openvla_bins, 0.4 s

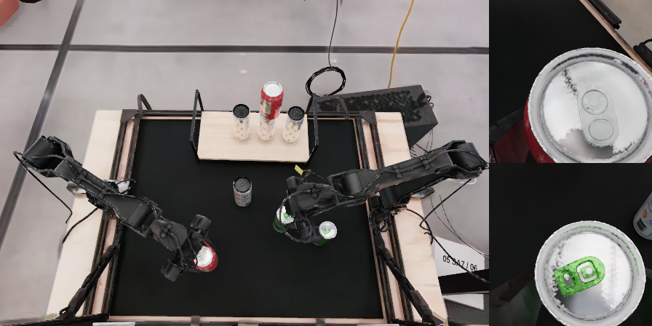R 121 158 907, -61 42 67, -18 -90 40, 53. L -113 272 879, 65 61 46, -50 80 -34, 65. Camera 1048, 0 -40 -92

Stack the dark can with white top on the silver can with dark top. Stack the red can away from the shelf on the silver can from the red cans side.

135 62 97 128 142 159 116 123 37 113 128 107 83 157
